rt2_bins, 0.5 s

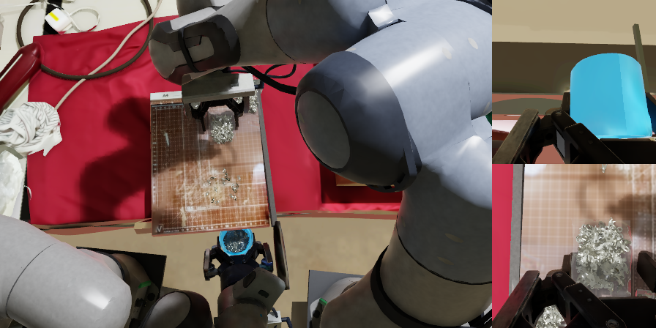R 369 69 53, -40 -11 -91, -24 97 -1, 70. L 128 9 -12, 74 15 -66, -20 98 0, 72. Camera -1 -26 907, 31 3 -95, 10 -100 0

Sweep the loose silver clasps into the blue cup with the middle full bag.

0 128 128 128 128 128 128 50 128 128 128 128 128 128 164
